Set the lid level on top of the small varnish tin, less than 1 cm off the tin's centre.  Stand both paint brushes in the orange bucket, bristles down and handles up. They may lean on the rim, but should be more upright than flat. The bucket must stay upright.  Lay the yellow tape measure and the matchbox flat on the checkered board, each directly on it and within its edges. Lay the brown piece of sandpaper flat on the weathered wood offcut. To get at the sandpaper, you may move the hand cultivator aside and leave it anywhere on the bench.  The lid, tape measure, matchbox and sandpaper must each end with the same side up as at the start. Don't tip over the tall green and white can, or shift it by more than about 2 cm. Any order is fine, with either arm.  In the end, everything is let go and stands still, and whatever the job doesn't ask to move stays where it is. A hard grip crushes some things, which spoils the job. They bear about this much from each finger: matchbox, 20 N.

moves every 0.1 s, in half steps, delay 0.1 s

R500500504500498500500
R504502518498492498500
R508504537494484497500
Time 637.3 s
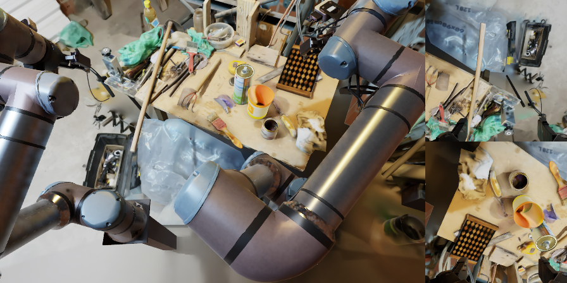C562 R578637395497588547400500494088 L393637383496589546400499494088

R511508565491474493500
R514516595487462489500
R512532627485450488500
R505550658480440484500
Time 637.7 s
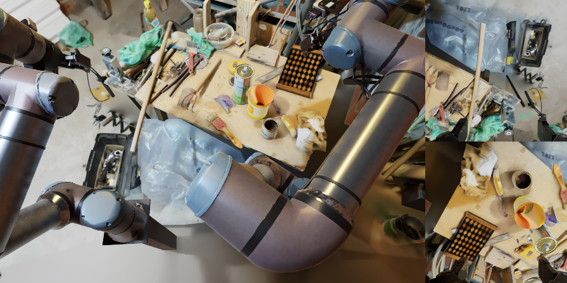C562 R579639405494591541402503479088 L393637383496589546400499494088

R492574688478432482500
R472602712476424480500
R448632731476418478500
R451612682482436484500
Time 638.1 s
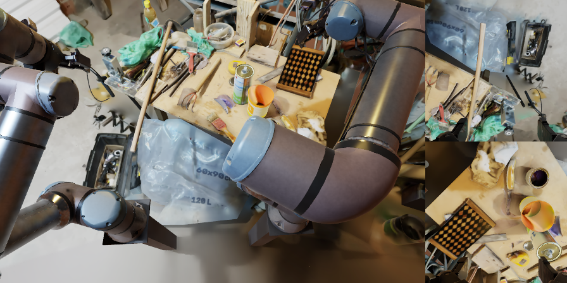C562 R577649429490595530413507451088 L393637383496589546400499494088

R430636689482432482500
R406664691480428482500
R420634651484442486500
R392666658482436484500
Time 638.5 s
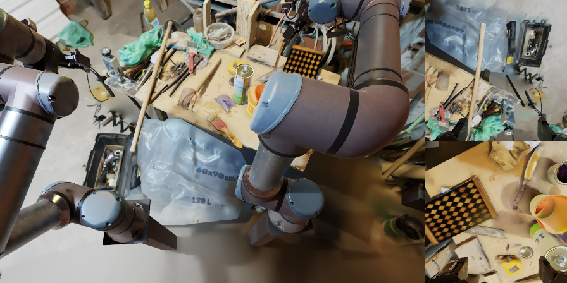C562 R570664448490597520428507430088 L393637383496589546400499494088

R370692657482432484500
R390658622486446485500
R368686623486440485500
R353702612486440485500
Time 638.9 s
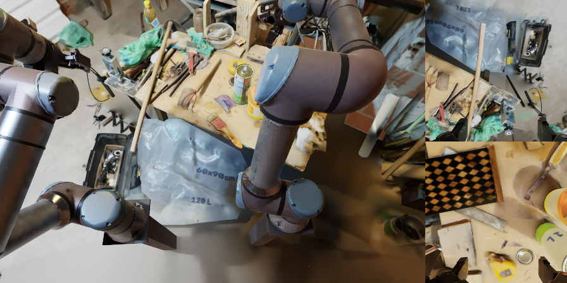C562 R556684465492599511448506415088 L393637383496589546400499494088

R380664585489452487500
R368678578489450487500
R368680564489450487500
R367680554489452489500
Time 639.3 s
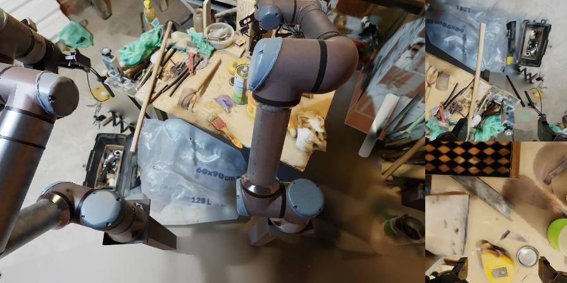C562 R541706475496600505468503405088 L393637383496589546400499494088

R378664543489456489500
R405628530493466493500
R436586519495478494500
R463550510498486496500
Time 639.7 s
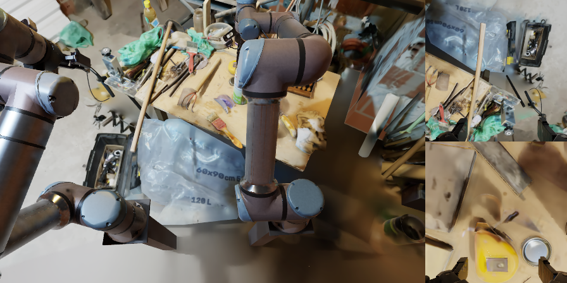C562 R527725480499600500486500401088 L393637383496589546400499494088

R481526506500494498500
R490512503
R494506503
R496504502
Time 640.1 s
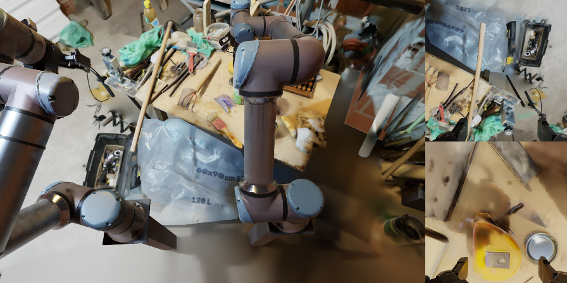C562 R525727481500600500488500401088 L393637383496589546400499494088

hold
hold
hold
hold
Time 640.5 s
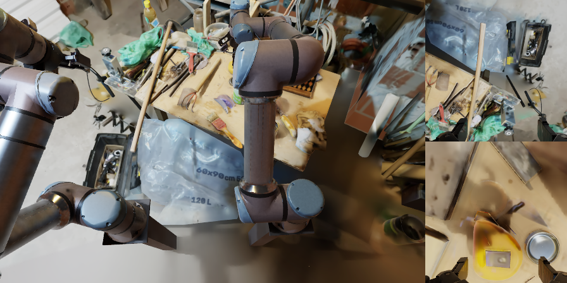C562 R525728481500600500487500401088 L393637383496589546400499494088

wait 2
R502508504498502500500
R503516506498506500500
R503518506498506500500
R503524506500508500500
R503526506500506500500
R503526506500506500500
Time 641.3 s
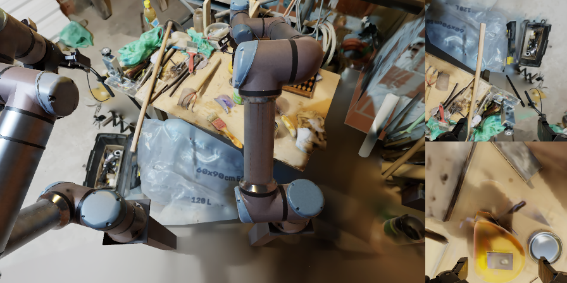C562 R525730482500600500485500401088 L393637383496589546400499494088

R502526504
R502526502
R502526502
R502524502
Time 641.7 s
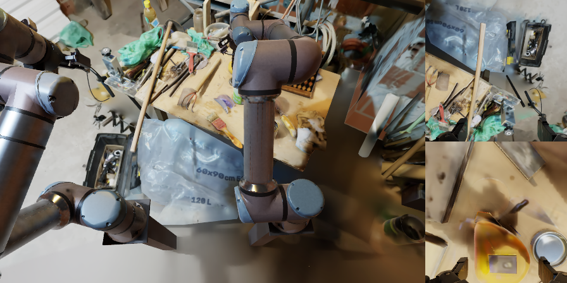C562 R525732482500600500483500401088 L393637383496589546400499494088

R502522500
R502520498
R502520498
R502518498
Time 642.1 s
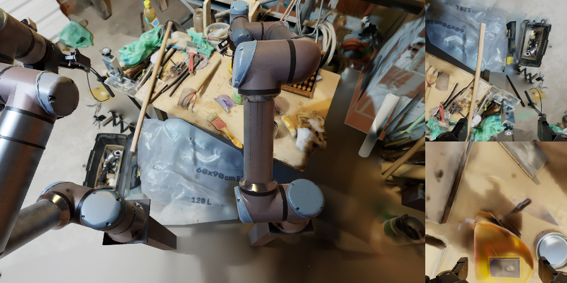C562 R525735483500600500483500401088 L393637383496589546400499494088

R502516498
R502516498
R502514498
R502512498
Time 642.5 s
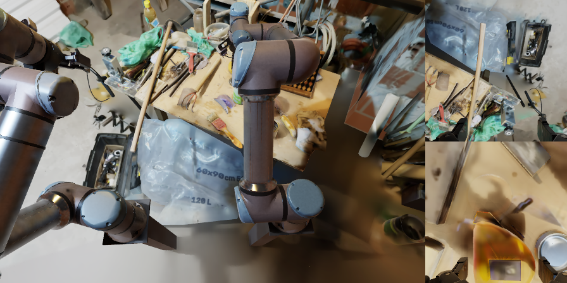C562 R525736483500600500483500401088 L393637383496589546400499494088

R502512498
R502512498
R502510498
R502510498
